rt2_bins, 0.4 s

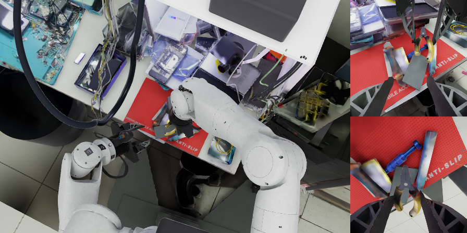R 376 125 80, -16 15 -98, -70 -71 1, 38. L 322 211 90, 63 -48 -61, -62 -78 -3, 52. Camera 129 41 1261, 23 8 -97, 31 -95 0

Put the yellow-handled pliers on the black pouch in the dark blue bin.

0 127 129 128 129 128 141 255 137 97 131 126 133 126 79
